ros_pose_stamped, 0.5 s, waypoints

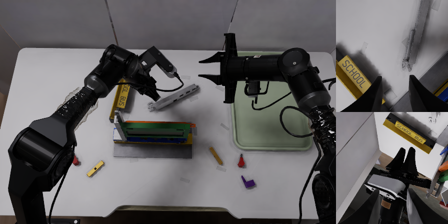R 406 -91 293, 30 76 -57, -86 -4 -51, 27. L 430 70 160, 24 -17 -96, -74 -67 -6, 27. Camera 32 2 929, 37 0 -93, 2 -100 1
right_pose: {position: {x: 0.4056, y: -0.0913, z: 0.2926}, orientation: {x: -0.712, y: 0.529, z: 0.118, w: 0.446}}
right_gripper: {position: 0.0270}
left_pose: {position: {x: 0.4301, y: 0.0701, z: 0.1597}, orientation: {x: 0.902, y: -0.404, z: 0.147, w: 0.031}}
left_gripper: {position: 0.0268}

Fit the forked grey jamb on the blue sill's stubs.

right_pose: {position: {x: 0.4059, y: -0.0923, z: 0.2971}, orientation: {x: -0.713, y: 0.524, z: 0.113, w: 0.452}}
right_gripper: {position: 0.0276}
left_pose: {position: {x: 0.4409, y: 0.0334, z: 0.0989}, orientation: {x: 0.866, y: -0.483, z: 0.114, w: 0.061}}
left_gripper: {position: 0.0262}
